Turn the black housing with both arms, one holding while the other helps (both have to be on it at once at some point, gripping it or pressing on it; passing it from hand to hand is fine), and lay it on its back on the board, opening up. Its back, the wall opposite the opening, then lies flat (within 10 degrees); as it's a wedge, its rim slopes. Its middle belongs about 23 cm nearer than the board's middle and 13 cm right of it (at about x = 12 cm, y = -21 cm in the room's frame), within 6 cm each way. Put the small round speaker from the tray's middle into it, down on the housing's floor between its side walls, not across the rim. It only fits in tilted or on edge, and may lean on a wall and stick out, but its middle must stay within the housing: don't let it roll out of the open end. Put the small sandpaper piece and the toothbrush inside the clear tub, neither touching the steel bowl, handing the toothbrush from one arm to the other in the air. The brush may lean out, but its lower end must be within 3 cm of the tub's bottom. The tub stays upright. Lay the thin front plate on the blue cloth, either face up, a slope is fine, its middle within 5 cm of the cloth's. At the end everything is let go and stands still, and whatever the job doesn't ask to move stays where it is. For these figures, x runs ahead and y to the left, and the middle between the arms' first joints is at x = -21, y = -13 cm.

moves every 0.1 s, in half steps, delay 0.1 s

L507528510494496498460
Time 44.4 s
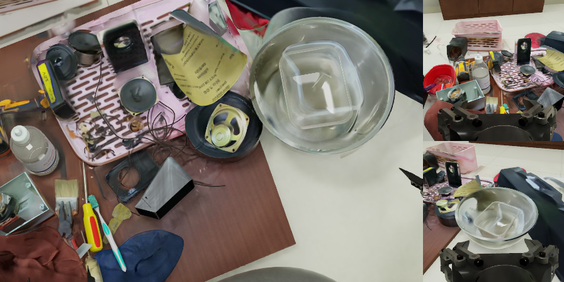C575 R587792331443558558572502570097e594738203 L432786273480555581598504521097e463716129

L517554521489490495460
L523568528486488492460
L516544517491494495460e474528526
L514542517491494495469e462528524
L517558520487492496482
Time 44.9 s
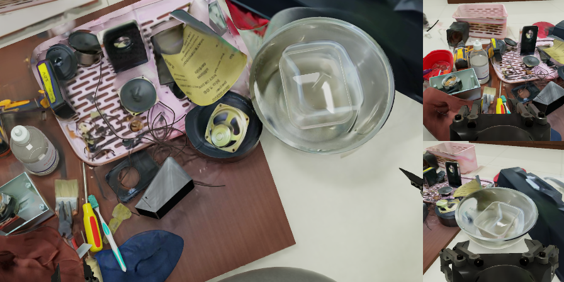C575 R587792331443558558572502570097e594738203 L435796277477563574596502528037e464725136

L525568528487490494495
L516546515493494496500e483528530
L515546515491494495500e470526531
L515558519487492496500
L525568528485490494500
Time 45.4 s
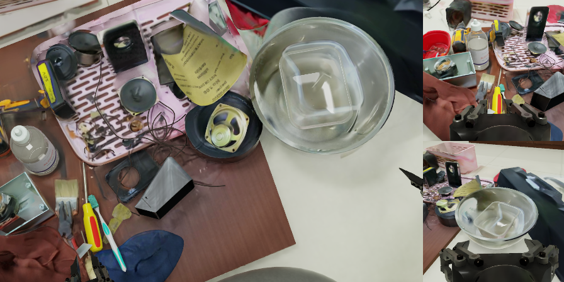C575 R587792331443558558572502570097e594738203 L440811283474571565593501536026e461734146

L516546515491494495500e485526537
L515546515489494495500e470524537
L512558516487494496500
L521560521487492494500
L514550510489494495500
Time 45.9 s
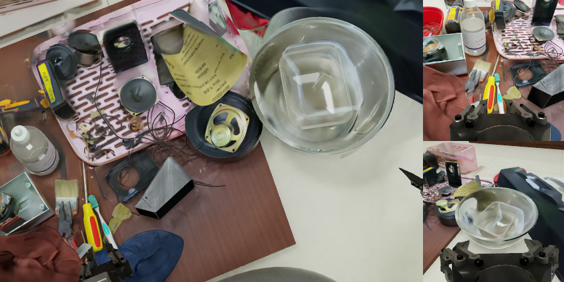C575 R587792331443558558572502570097e594738203 L443822288473578557591500542026e461741157

L508540507489496495500e465516536
L502536501487498494500e447514533
L499530502488502497500
L502526501490500497500
L502522499492500498500e469506520
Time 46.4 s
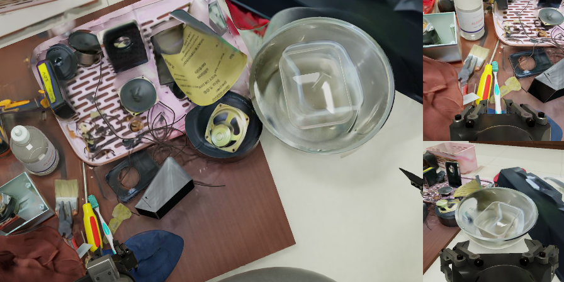C575 R587792331443558558572502570097e594738203 L445831289476584548590500544026e457745166

L500518500494500498500e455504518
L496516501494500500500
L502516501494500498500
L502516499495500496500e465502519
L501512498e454498516
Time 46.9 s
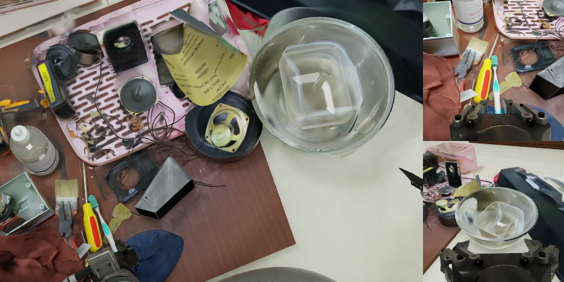C575 R587792331443558558572502570097e594738203 L446835289478587543589500545026e452746170

L494504500
hold
hold
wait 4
L502506499
L506512500500498500500
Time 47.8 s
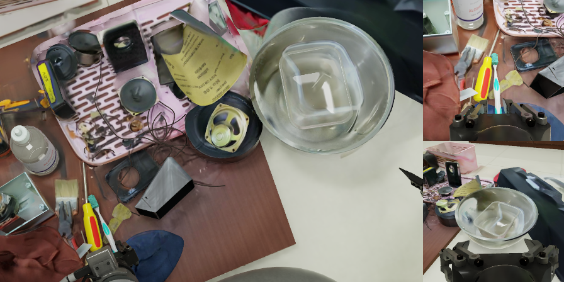C575 R587792331443558558572502570097e594738203 L445836289478588543589500545026e446746172

L506512500500496500500
L508512502e468500518
L506512502e457498521
L500510500499500502500
L505514497
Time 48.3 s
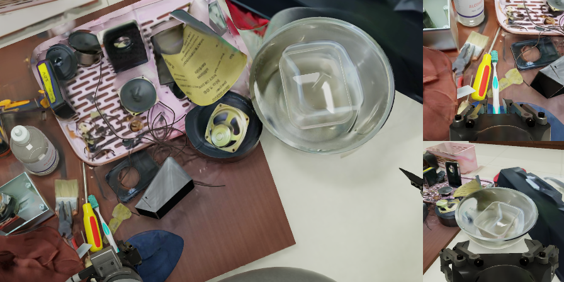C575 R587792331443558558572502570097e594738203 L446839290477588542588500547026e442745174

L504514499e481500515
L504512501e474498517
L501514498
L501516496
L500500500500500500500
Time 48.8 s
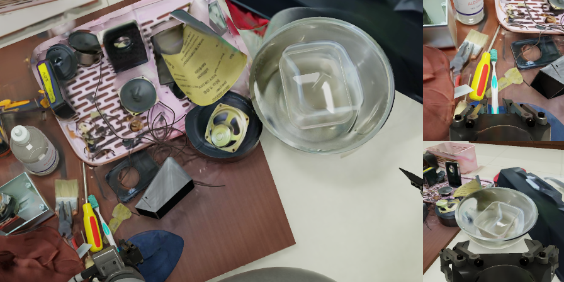C575 R587792331443558558572502570097e594738203 L446841291477587543588500548026e439745177

L500500500
hold
hold
L502500501500500500494
L502500501500500500494
L502500501500500500488
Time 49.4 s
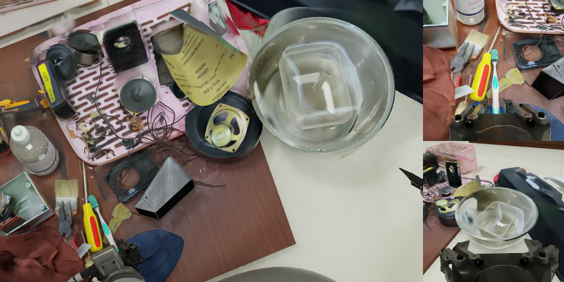C575 R587792331443558558572502570097e594738203 L446841291476587543588500548023e439745177

L502500501500500500488
L502500501500500500490
L500500500500500500493
L500500500500500500493
L500500500500500500495
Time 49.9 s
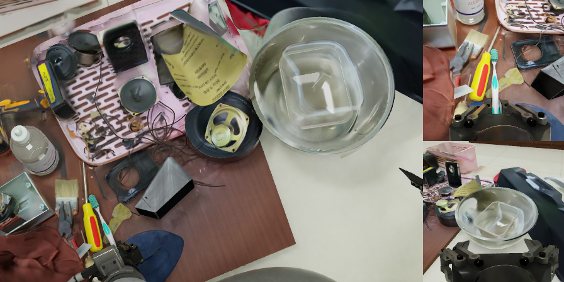C575 R587792331443558558572502570097e594738203 L446841291477587543588500548012e439745177

L500500500500500500504
hold
hold
hold
hold
R473502507498506508460 L501470504506500502500
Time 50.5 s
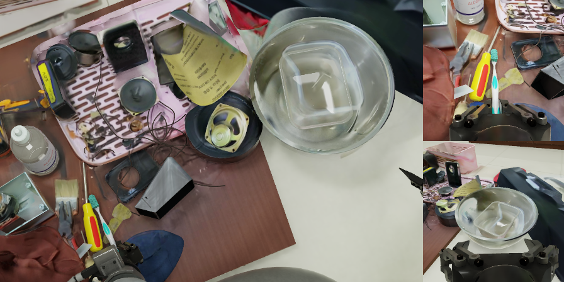C575 R587792331443558558572502570097e594739203 L446841291477587543588500548012e439745177

R446506515493512517460 L504440509509500505500
R426508518492512521460e485504494 L506422514513500506500
R451504513496508513476e509492490 L505448512510500503500
R452508507495506511488 L510452517508504500500
R444506515494512515500 L514442525510506501500e474492503
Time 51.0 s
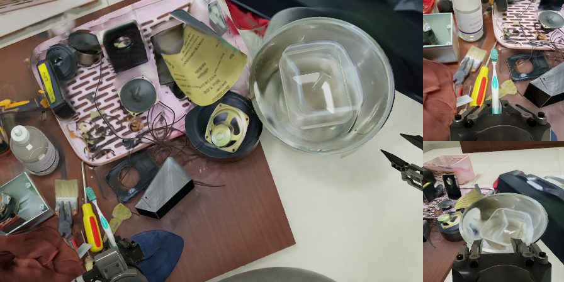C575 R576794335441554560577514563048e591740203 L447830293474584548588500548012e438744173

R424506518494514521500e478506496 L520428533512508501500e470492504
R422506517493514523500e487502496 L533448545510514495500
R423512513490510520500 L545468555508520488500
R424508518492512521500 L540478555505522489500
R424506520492512521500 L539486553503522488500
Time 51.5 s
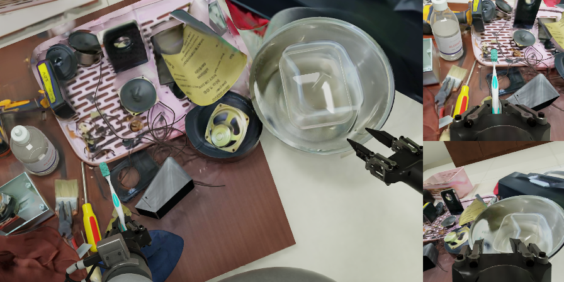C575 R560796340440548564580530552046e586741203 L454819302484581557593493537012e433743177

R424508518488512519500e487504502 L539492553503522488500e456494552
R424506520488512519500e497502503 L537494552503520488500e450490556
R451506505493504510500 L520496531502512494500
R450504508490504512500 L523498529502514494500
R439508516485508515500e494508515 L536500540501520490500
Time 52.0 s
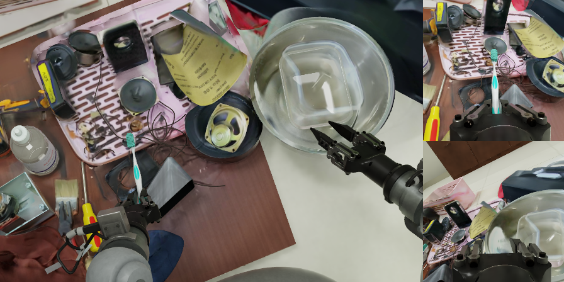C575 R545798344440546566579547539046e579744205 L464817314503580560597482519012e424742189

R421504521484510518500e491510518 L534492554503520488500e461486564
R451508505490502507500 L520496531502512494500e461482547
R452504509487500509500 L520498533502514494500
R442510514478504510500e491514533 L539498545501520488500
R430504519480504513500e504512537 L534494554503520488500
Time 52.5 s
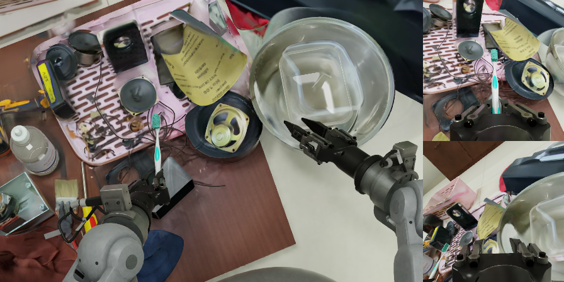C575 R532799348439548563576559528046e578746209 L472815324518578560596474505012e418739200

R434506512478498510500 L535498552503520488500e476478570
R440508514477496508500 L539500551501522488500e475474578
R448512508479492502500 L529496550502522492500
R450512508476492503500e581486588 L534498549501522490500
R452512509474492503500 L539500553501522488500
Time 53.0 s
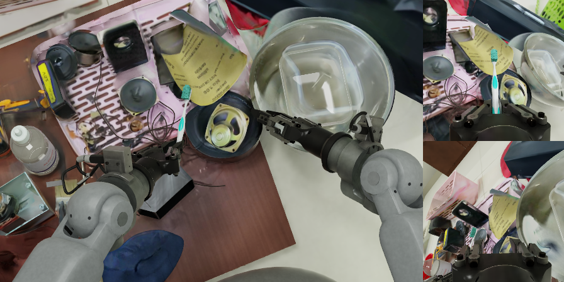C575 R517801352434553553569571514046e591746224 L482813338538573557592463485012e415735216

R460512509479492500500 L531500553503518490500
R456512508477492502500 L511504528501510496500e492476550
R456514508474492503500e536478598 L498506506e484478527
R464510510479492500500e528478589 L494506498
R487514502488496497500
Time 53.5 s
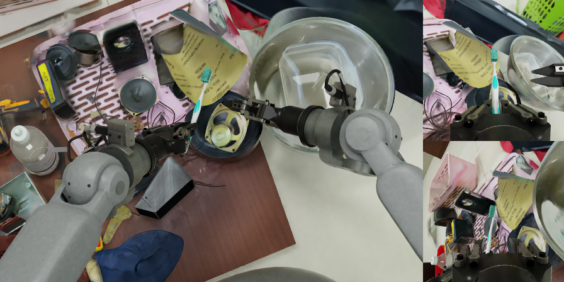C575 R504803355429560537565576501046e601742246 L487812346549570553587458475012e415731229

R487510502492498500500
R482508503489498503500e509486542 Le487486511
R479504507489498503500e512482551 Le485482515
R491510504492496498500 L496500499
R491508502492498498500 L497502497
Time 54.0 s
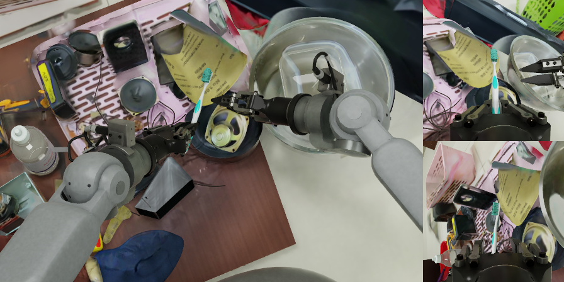C575 R499804356427562530564577495046e604739258 L488813346549570553587458475012e413729230

R489504503492498500500e510482536
R485502502493498502500e515476542
R495508503494498498500 Le488486511
R498510501 Le488484513
R498502501e508486521
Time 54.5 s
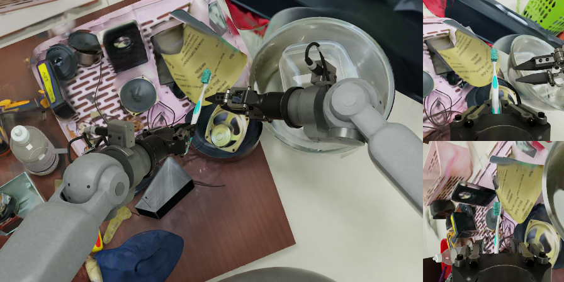C575 R497805357427563525564577491046e605736265 L487813346548570553587458475012e412728231

R497502497e511486518
R504504499
hold
hold
hold
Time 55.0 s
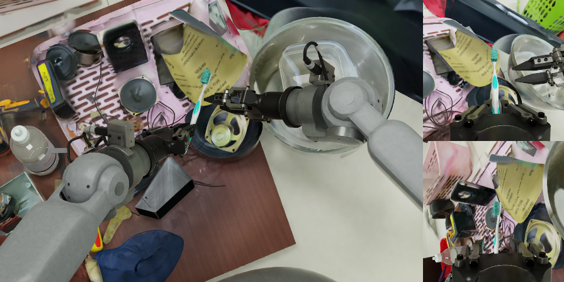C575 R496805356427564525564577491046e605735267 L487813345548570553587458475012e412727232

R486514506499500502494
R472526511499500502494
R467530505498500499491e482496534
R477518500498500499494e500484535
R490518499
R491522502
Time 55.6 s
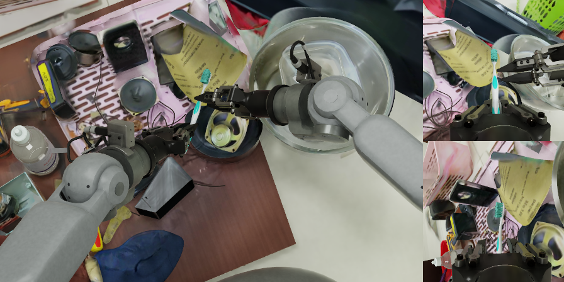C575 R491809359426563525563577491037e603734273 L487813345548570553587458475012e412727232

R484518504e495490526
R483512501e498484529
R494516498
R496516499
R491510502
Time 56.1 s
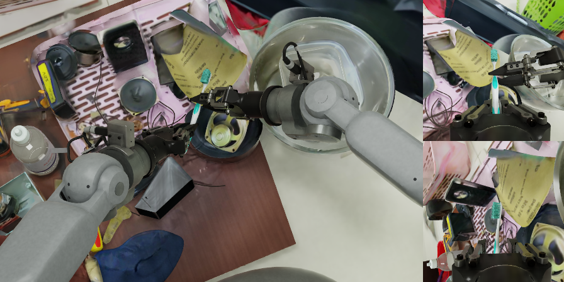C575 R489813359427564524563577491036e602732277 L487813345548570553587458475012e412727232

R485508502e495488524
R487506501e500484527
R501508498501498498494
R505508497500498500494
R502502501500500500488
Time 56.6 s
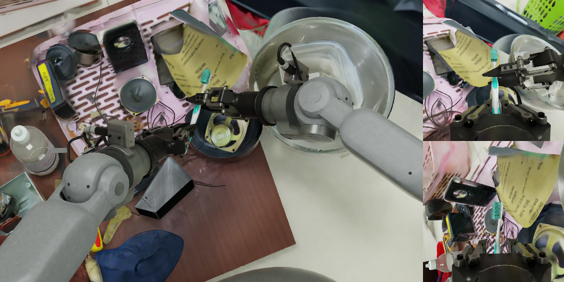C575 R486814360426563524563577491033e601730280 L487813345548570553587458475012e412727232

R502502501501500498488
R500500500500500500488
R500498500500500500488
R500500500500500500489
R501500498500500500491
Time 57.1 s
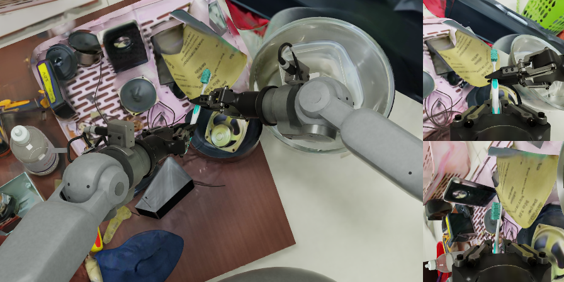C575 R487815360426563524563577491013e601730280 L487813345548570553587458475012e412727232

R500500500500500500493
R500500500500500500495
R501500498500500500495
R501500498500500500495
R500500500500500500495
R501500498500500500504
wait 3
L499500502500500500529
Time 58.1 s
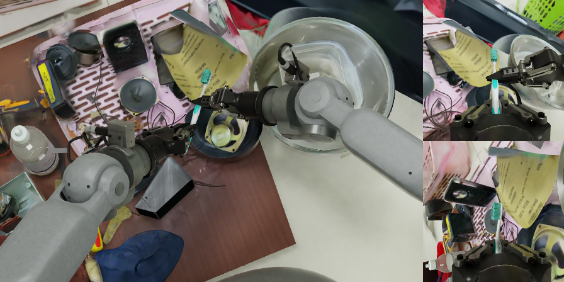C575 R487814360426563525563577491008e601730280 L487813345548570553587458475012e411727232

L499500502500500500529
L500500500500500500522
L500500500500500500506
hold
hold
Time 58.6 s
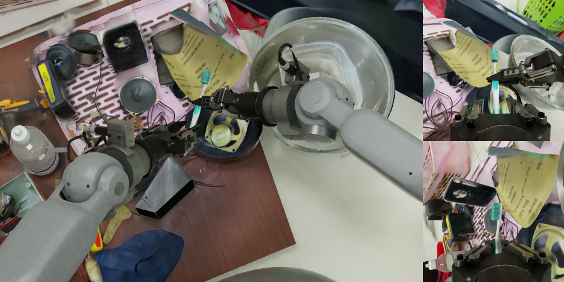C575 R487814360426563525563577491008e601730280 L487813346548570553587459475040e411726232

hold
L484490477496504505540
L466482453495508511540
L473480463497506510537
R528494510504500485500e519474520 L488500461494510515519
R557486521508500467500e532460526 L487518452489518522508e475464520
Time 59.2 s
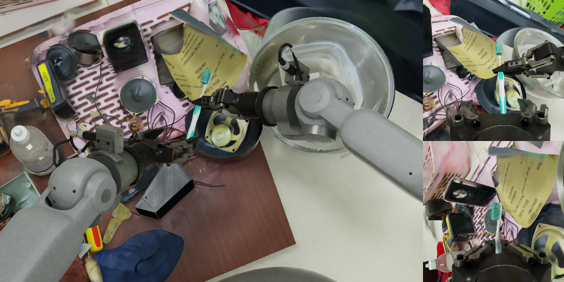C575 R488815360428565525565576491008e602729281 L481811339545575549589464473083e405723229

R567474528511498462500 L475524449490520526500e473456528
R562472524512498466500 L471526448490518528500
R564476525512500466500 L477528441488520528500
R566476525512500464500 L478526446488520528500e489466530
R533482516508498479500 L487514471493510517500e489464532
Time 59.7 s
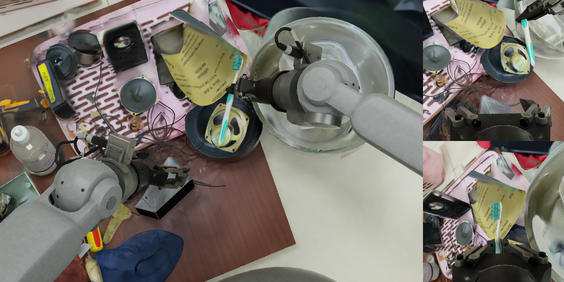C575 R506810366453582531586551496008e608722286 L474817326532588534590483461088e401715234

R533482516508498479500 L487516467493512517500
R557486519509500469500 L480524453491518524500
R563476527510500465500 L478528446490520528500
R564476525511500463500 L480524448488520526500
R533486514506500479500 L487514467493512517500e504450551
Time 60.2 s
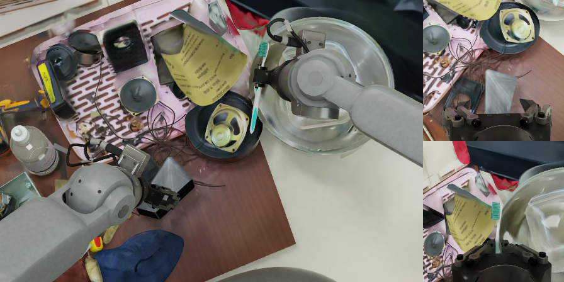C575 R520806371476589538597526499008e609718289 L469822316517596524587497450088e400707241

R534494512504500485500 L493506488498504506500
R557498521507500477500 L502502494
R558494523507500475500 L504502495e503474524
R557504521505500483500 Le506466531
R562516522503498488500e517478505
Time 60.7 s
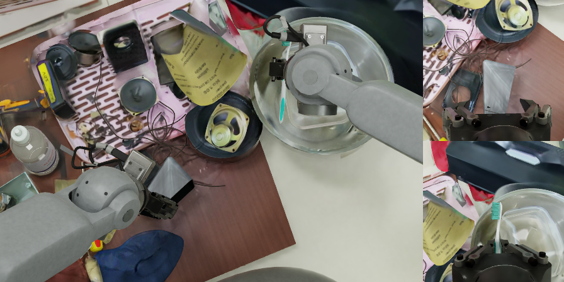C575 R532804376493590543600507500008e609715291 L467823314513597522585500448088e401700249

R576522526503500488500e522476504 L499502496
R553514517503502490500 L503502497e509474526
R546522515 Le511466532
R548532520
R569544522 L497502497
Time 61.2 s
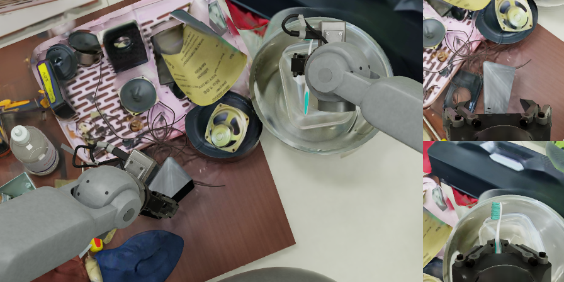C575 R544808380498589545600502501008e612712291 L468823314513597522585500448088e402693255

R549530512 Le510476522
R533540508 Le514468529
R522558509
R526572503 L499504496
R515550500 L501502496
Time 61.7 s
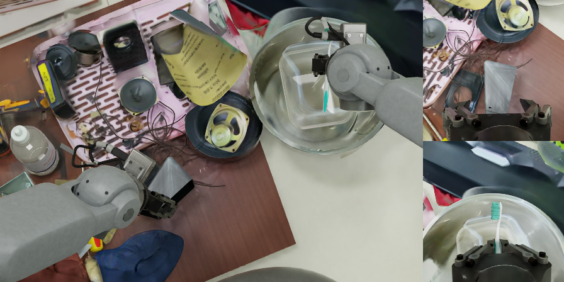C575 R555819384499589545600501500008e613713290 L467823314513597522585501448088e404689259

R504540499e485506508 L503502497e515478521
R498540501e483506510 L503502497e516474525
R496540499
R496532499 L499502496
R496524501
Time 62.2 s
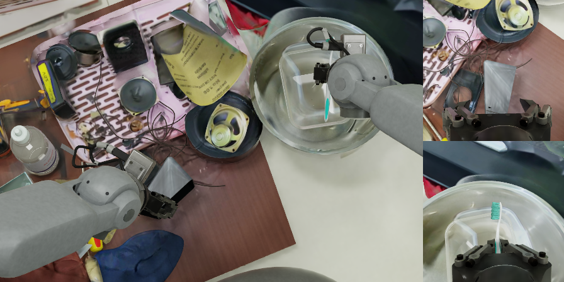C575 R557829384499590544600501500008e609715291 L467823314513597522585501448088e406686262

R496520501 Le510484515
R496518499 Le514482517
R494516498
R496516499
R496516499
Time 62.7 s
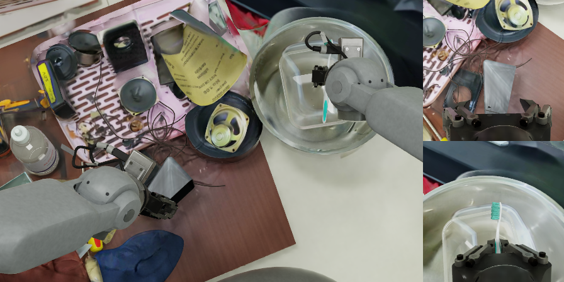C575 R557834384499590545600501500008e607717291 L467823314513597522585501448088e407684264

R496516499
R496510499
R496506499 Le506492508
R496502499 Le506492508
R494502498
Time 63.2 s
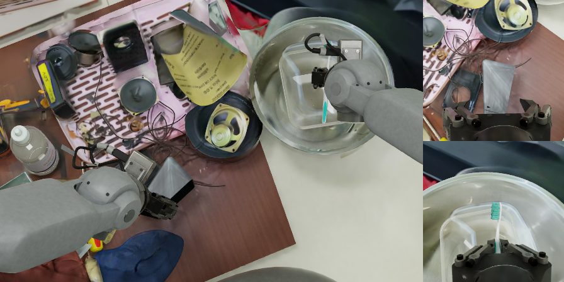C575 R557835384499590544600501500008e606718291 L468823313513597522585500448088e408683264

R494502498
R494502498
R494502498
R494502498
R496502499
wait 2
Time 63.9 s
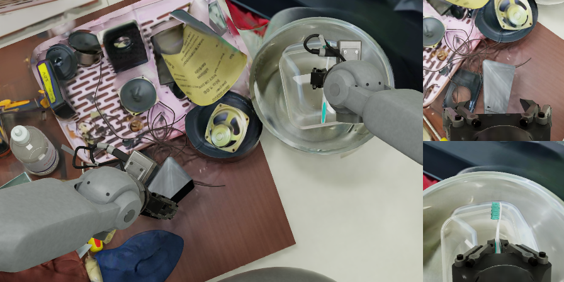C575 R556836384499590545600501500008e606718291 L467823313513597522585500447088e408683264

hold
R500504500
R500508500
R500512500
R500512500
R500512500
R500512500
R502512499
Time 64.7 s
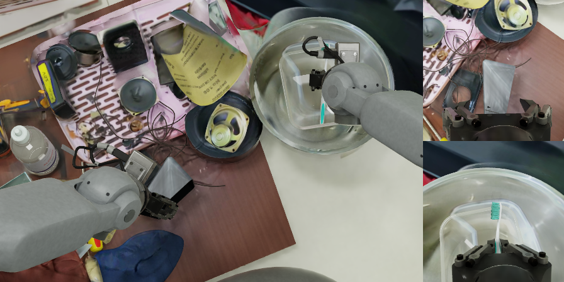C575 R556838384499589545600501500008e604719291 L467823313513597522585500447088e408683264

R502512499
R502512499
R501512498
R500512500
R501514498
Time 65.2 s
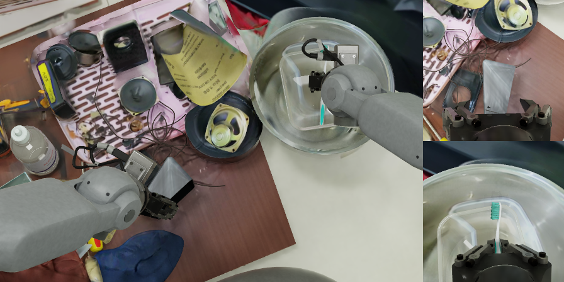C575 R556840384499589545600501500008e603720292 L467823313513597522585500447088e408683264

R500500500
R500500500
hold
hold
R500500500502500501523
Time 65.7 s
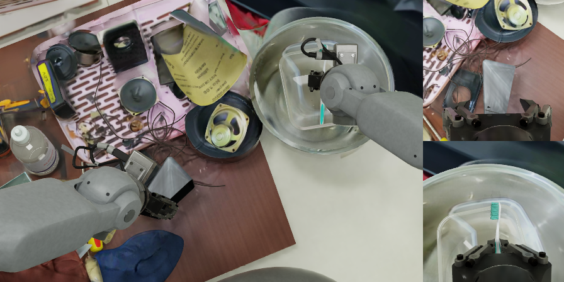C575 R556841385499589545600501500007e602720292 L467823313513597522585500447088e408683264

R500500500502500501523
R501500498500500500518
R502500501500500500506
hold
hold
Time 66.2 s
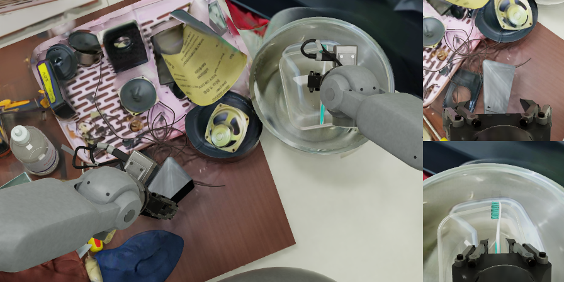C575 R555841385499589545600501500030e603720292 L467823313513597522585500447088e408683265

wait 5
R501470496 L506514502
R500440492 L512526503
R498422491 L513536504500498500500
R497448495 L505524506
R498450493 L500518506
R498438487 L501516511
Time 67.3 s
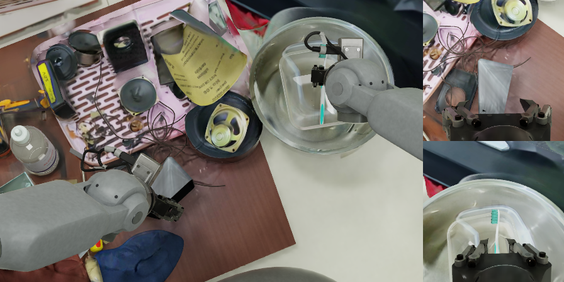C575 R556829383499589545600501500030e610715291 L470829314513597521585500448088e411687265

R496422491 L504522507
R497448495 L502514507
R489452487498500506540 L500516506
R482446470495502509540 L500520508
R478434467497500510540 L500524506e506528493
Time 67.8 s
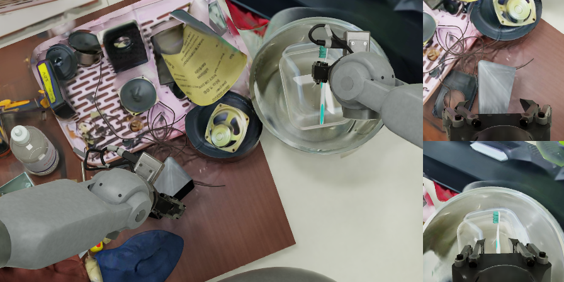C575 R554815379497590544600503499050e616709289 L471833315513597522585500448088e413690266

R485458479498500506538 L498514506e500522492
R477478471497502510526 L499504504500498500460
R462488452493502517515 L498500506500498500460
R455486439490502520500 L497500503499498502460
R475488466494502513500 L498500501500498500472
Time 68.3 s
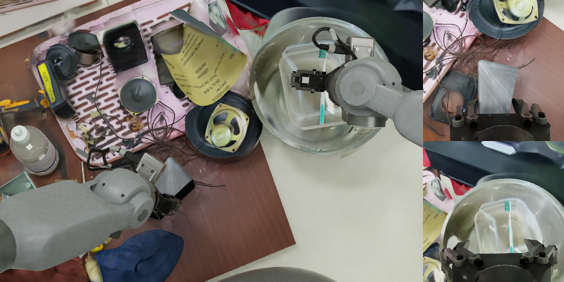C575 R547808369488591540599514498096e622705286 L471835315513597521586500448057e414693265

R472494467494502513500 L499502502500500500477
R461500453493504519500 L500502500500500500477
R453502440489502522500 L500500500500500500477
R472500461494502513500
R473500465494502513500e507510481
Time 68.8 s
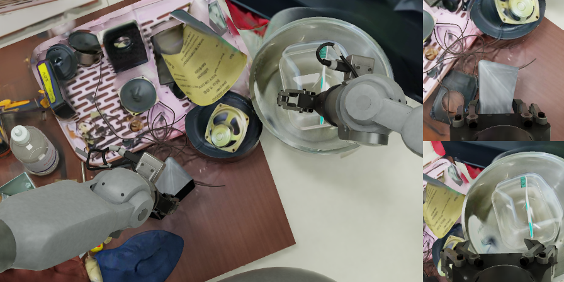C575 R538808358476591534596528494096e625705283 L471835316513597521586500449055e414694265

R460500451493502519500e509512476
R451502440489504522500
R465498463494502515500
R471498464494502513500
R461500453493504519500
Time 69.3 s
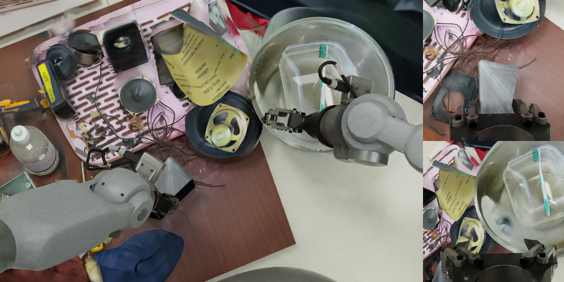C575 R530809347464589529591541490096e627706278 L471835316513597521586500449055e414693265

R453504439490502520500
R472502461492502512500
R469500462494502513500 L504478501499500496490
R458500452493504519500 L508456500498500493490
R452504436488502521500 L509440505498500491490
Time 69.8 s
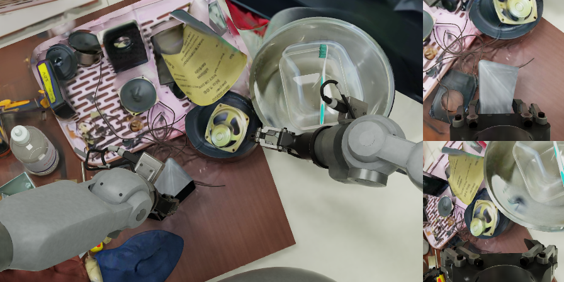C575 R521810335452584524584553484096e628707275 L471833315514597521586498449055e413692265

R468502460492502514500 L510460501500502492490e479478492
R468502460494502513500e500520477 L513484498498502487490
R456500450493502519500e498524470 L520496495493500479490
R446500436489502524500 L517496505493500479490
R465498463492502514500 L505498510497500489490
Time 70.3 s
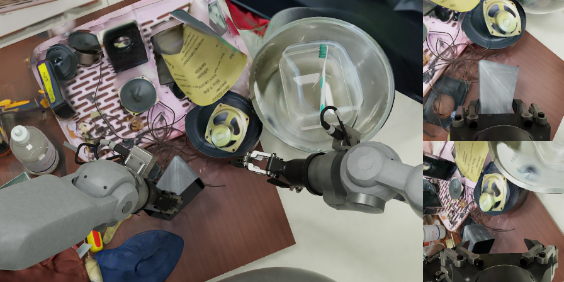C575 R511811323439577519574563478096e629710270 L475826314527595517584485448055e408688263

R486500483 L512496508495500482490
R494498498 L527494501492500469490
R496498499 L521496506491500466490
R496498501 L519498506490500468490
R496498501 L522496511492500469490
